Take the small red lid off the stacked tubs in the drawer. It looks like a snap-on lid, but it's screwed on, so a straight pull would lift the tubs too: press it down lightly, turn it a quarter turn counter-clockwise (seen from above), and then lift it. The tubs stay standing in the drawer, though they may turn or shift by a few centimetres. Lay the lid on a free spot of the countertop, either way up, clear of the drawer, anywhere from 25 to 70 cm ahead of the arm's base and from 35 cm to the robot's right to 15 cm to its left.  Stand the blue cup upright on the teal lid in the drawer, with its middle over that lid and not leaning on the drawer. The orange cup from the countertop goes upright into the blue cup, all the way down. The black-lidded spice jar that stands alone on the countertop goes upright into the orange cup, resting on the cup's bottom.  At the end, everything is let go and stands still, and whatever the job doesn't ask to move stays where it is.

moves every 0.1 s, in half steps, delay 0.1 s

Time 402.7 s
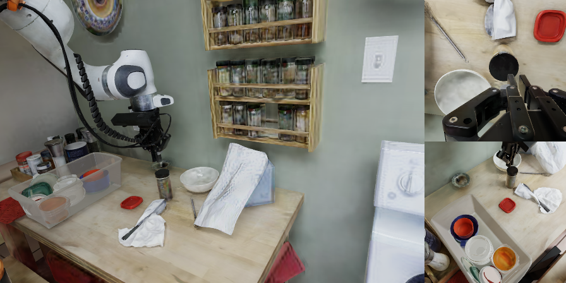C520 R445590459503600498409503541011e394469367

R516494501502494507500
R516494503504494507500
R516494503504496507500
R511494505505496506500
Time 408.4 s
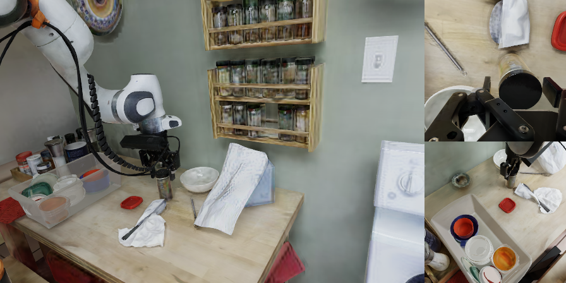C520 R448607456500600500408500539071e401473372

R498500499500498500460
R500502500500498500460
R500502500500498500460
R500502500500498500460
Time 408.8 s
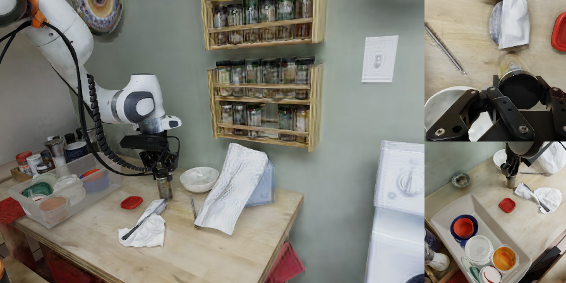C520 R448607456500600500408500539050e401473372

R500502500500498500460
R500458500500498500460
R500412500
R496370501
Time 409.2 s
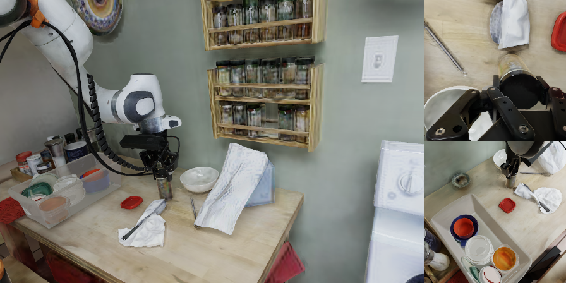C520 R448606456500600500408500539050e399472371

R492342506
R470336518
R448346526
R425384534
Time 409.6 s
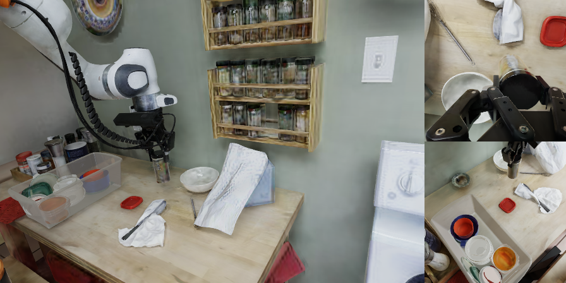C520 R446584456502600500408502539050e391468363

R413418539
R413446541
R410468542500506506490
R410480544500506506490
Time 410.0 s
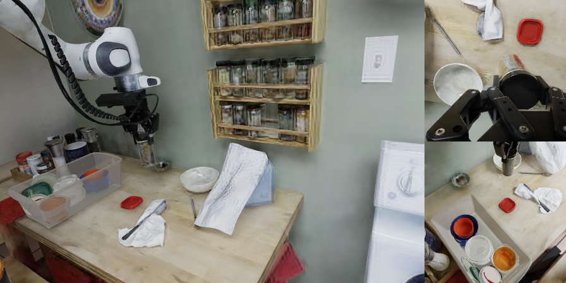C520 R435574460502600500407502536050e385466359

R409486546501506504490
R407486548501506504490
R407486548499506504490
R407486546499506504490
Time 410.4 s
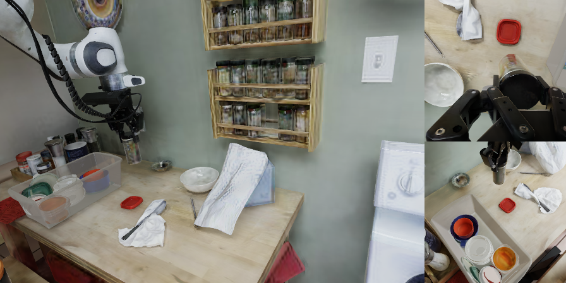C520 R420574466502600500407502536050e382466359

R409486548499506504490
R408488550501506504490
R410490551499506504490
R409492552499506504490
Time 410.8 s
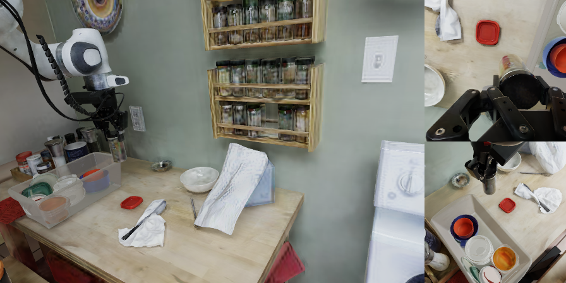C520 R408573470502600501407502536050e380466359

R409494554498506506490
R411496555499506504490
R412498557497506503490
R417498555497504503490
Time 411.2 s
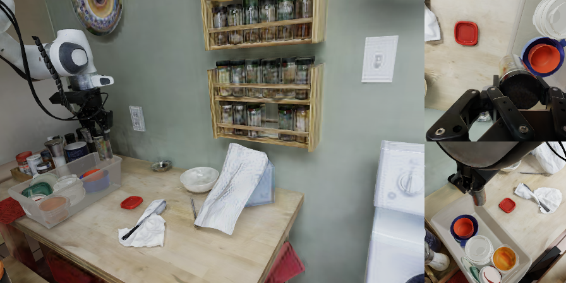C520 R392572475501600501407501537050e379466361

R428498552
R440498549
R461496539497506503490
R468496537497506503490
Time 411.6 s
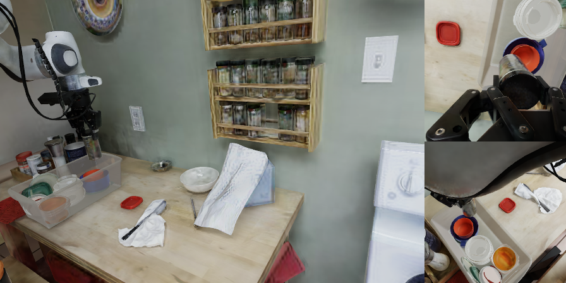C520 R383572478501600501407500537050e379467364

R473496534
R473496534
R472496531
R473496529
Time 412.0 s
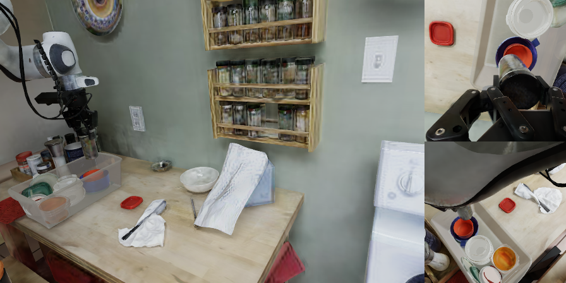C520 R379572480500600501407500537050e380467366

R475496528
R477496529
R477496529
R482496526
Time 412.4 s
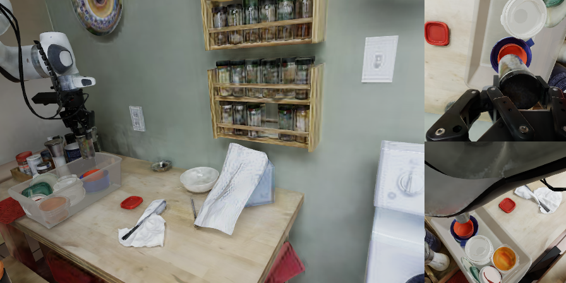C520 R376572481500600501407500537050e380468367

R486496525
R491496522
R496496522
R496496522
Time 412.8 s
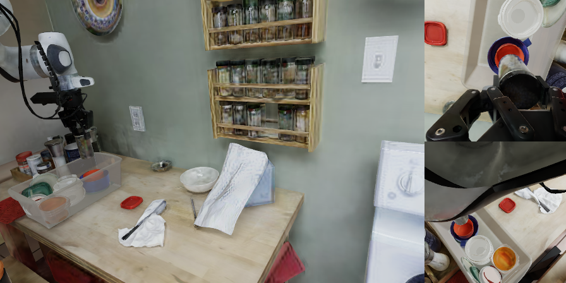C520 R375572482500600501407500537050e380468368

R496496520
R494498519
R495498515
R497500510
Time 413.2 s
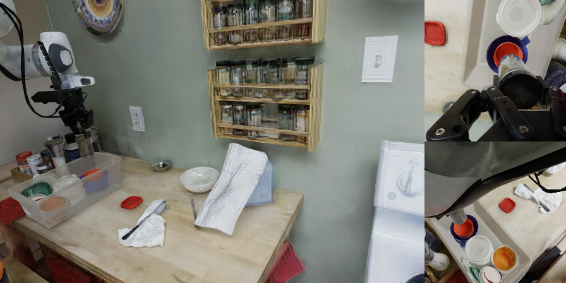C520 R375572484500600500408500539050e380469370

hold
hold
R501498496
R502498494
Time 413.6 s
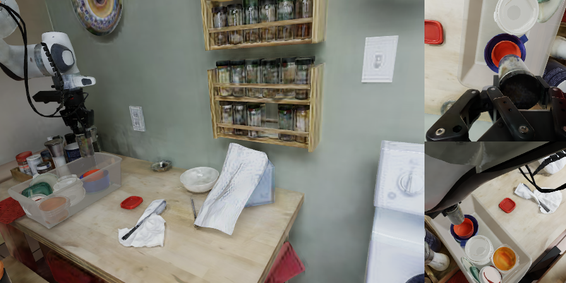C520 R374572485499600500408499539050e381469371

R502498494
R502498494
R504498495
R504498495
R504498495
R502498494
R502498494
R501498496
R501500496
R501502496
R499502496
R499502496
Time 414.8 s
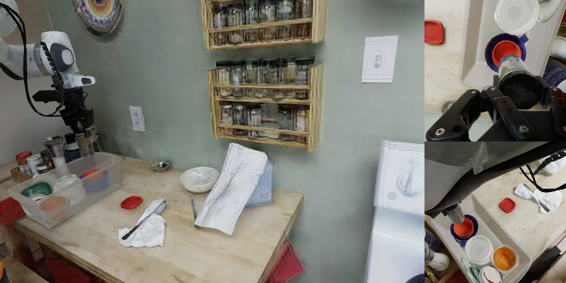C520 R374572485499600500408500539050e381469371

R501532498
R502560501
R501586502
R501604511
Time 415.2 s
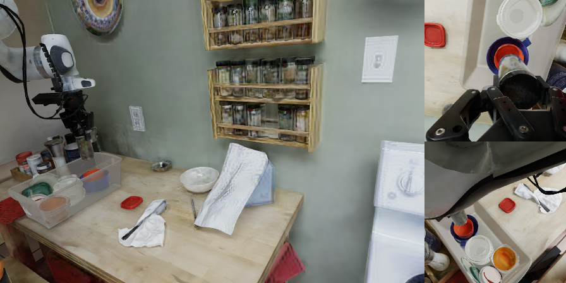C520 R375575483500600498408501539050e381469371

R499606516
R498598520
R498584520
R498558522
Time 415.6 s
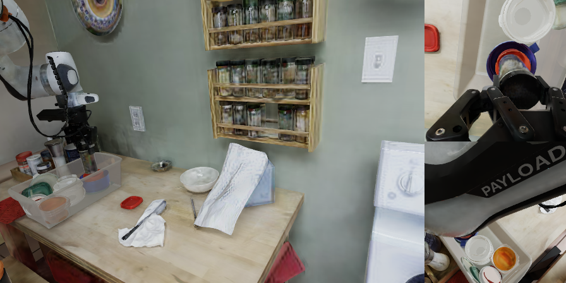C520 R375590482500600498408501538050e383471376

R496548522
R496540522
R496540520
R497540518
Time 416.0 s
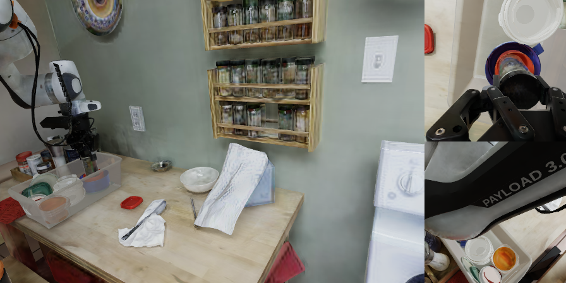C520 R375594482500600498408501538050e385473378

R495538517
R494536519
R494536519
R494536519
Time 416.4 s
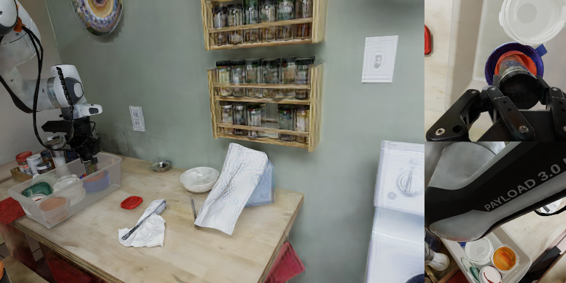C520 R376597482500600498408501538050e386473380

R494530519
R495526517
R493520517
R495516517
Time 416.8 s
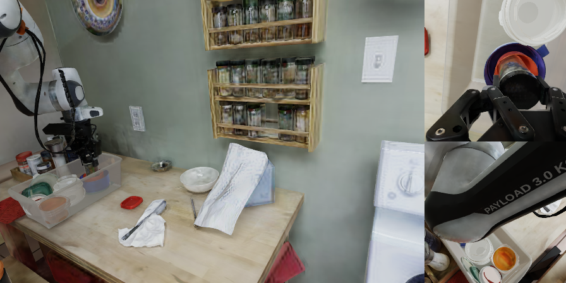C520 R376600482500600498408501538050e386474381

R495516517
R495516517
R494514515
R495510511
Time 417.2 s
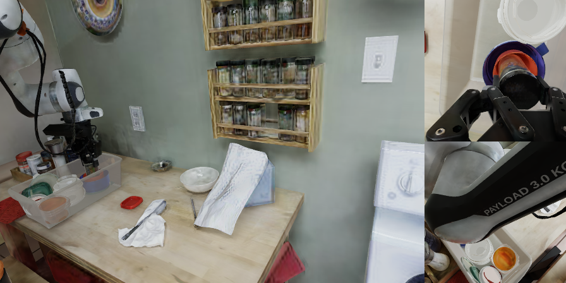C520 R375601484500600499408500539050e386475382

R498504508
R500500506
R501500504
R501500504
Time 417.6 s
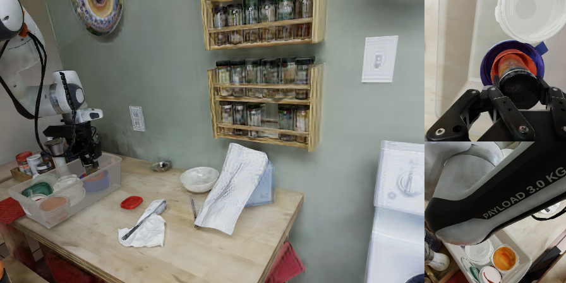C520 R375602484500600500408500539050e386475383

R501500504
hold
hold
hold
hold
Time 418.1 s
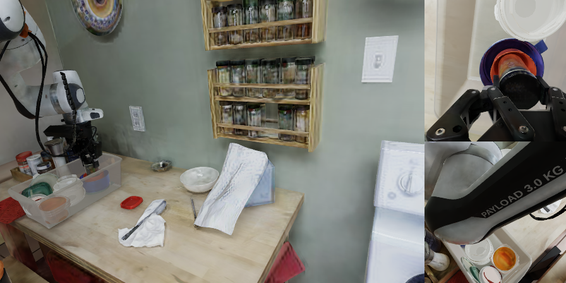C520 R375602485500600500408500539050e386475383

hold
hold
R501500498500498500538
R501500498500498500538
R501498498500498500538
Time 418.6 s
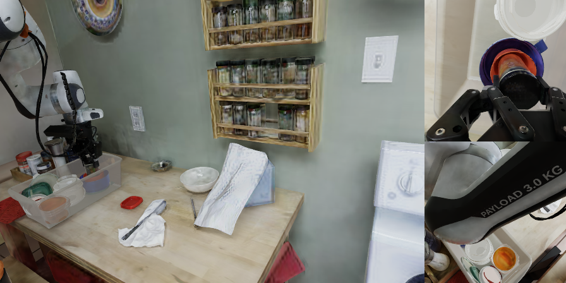C520 R375602485500600500408500539056e386475383

R501498498500498500531
R501454498500500500522
R501412498500500500514
R499370496498498499505
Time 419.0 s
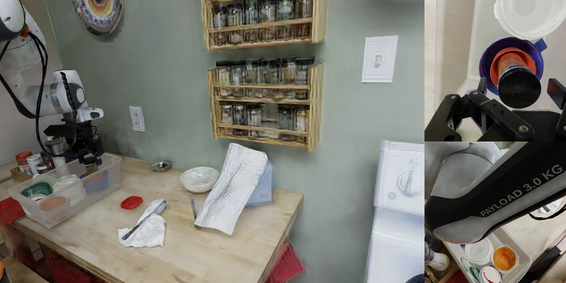C520 R375600486500600501408499539085e386475382

R496342486
R493374481
R494420477
R495466476
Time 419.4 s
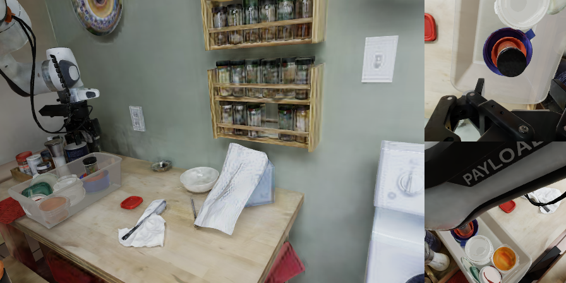C520 R375582488502600502408501539087e383471376

R495492476494498505500
R494500477494498505500
R495498482
R496498486
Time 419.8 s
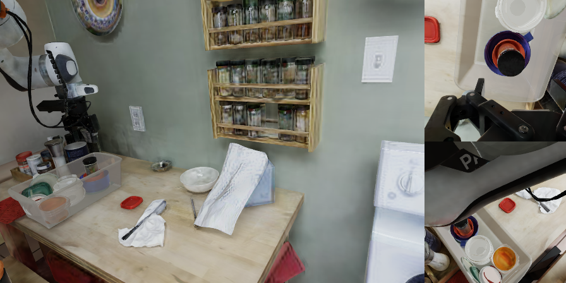C520 R375580486500600500408500539087e382471374

R497496489
R500496492
R502494494
R501496496
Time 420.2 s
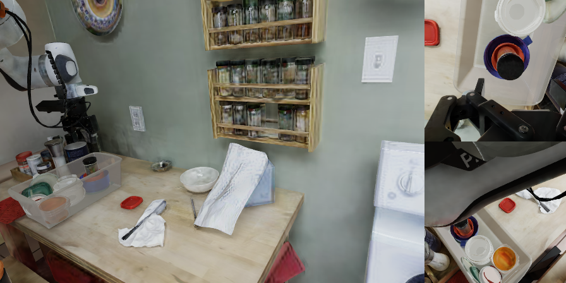C520 R375580485500600499408500538087e382470374

hold
hold
hold
hold
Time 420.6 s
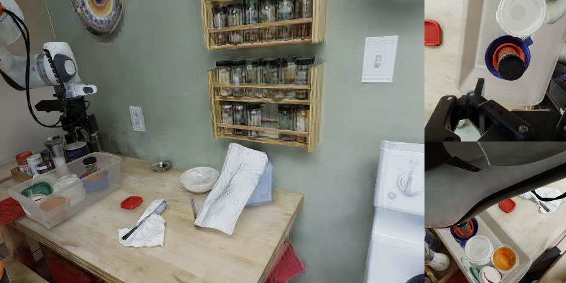C520 R375579484500600499408500538087e382470373

hold
hold
hold
hold
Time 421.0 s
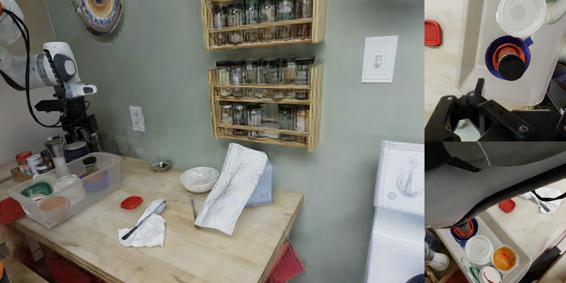C520 R375579484500600499408500538087e382470373

hold
hold
hold
hold
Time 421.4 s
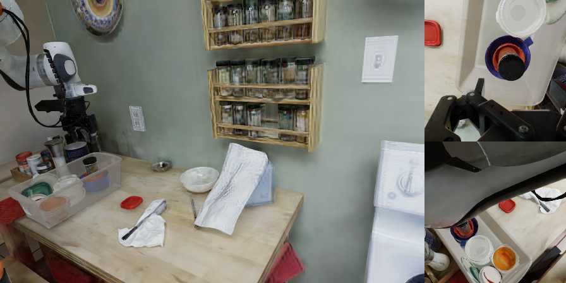C520 R375579484500600499408500538087e382470373

hold
hold
hold
